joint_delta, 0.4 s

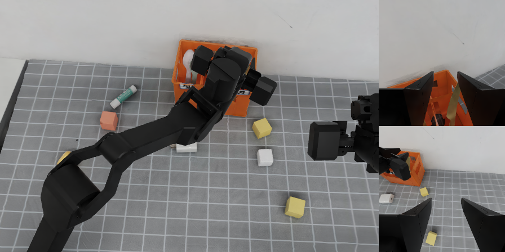R joints 3 59 57 -42 0 0, 303 -287 253, 71 4 -70, 5 -100 0, 47. L joints -43 132 97 22 -18 2, 514 -114 180, 88 -41 -22, -44 -89 -10, 37. Camera -7 -8 833, 46 2 -89, 4 -100 0

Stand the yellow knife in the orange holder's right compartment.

R500500500500500500501 L485376378444500499519
